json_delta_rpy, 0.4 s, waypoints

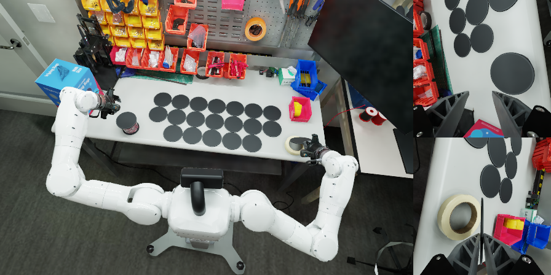R 384 -511 128, 69 14 -71, 69 14 71, 4. L 495 448 222, 50 -17 -85, -80 27 -53, 32. Camera -194 -13 1202, 48 1 -88, 5 -100 2

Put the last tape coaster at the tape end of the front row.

{"right": {"position": {"x": 4.5, "y": 46.5, "z": 0.9}, "rotation": {"roll": -0.5, "pitch": -0.2, "yaw": 8.5}, "grip": 0.00}, "left": {"position": {"x": -0.1, "y": -0.1, "z": -0.1}}}
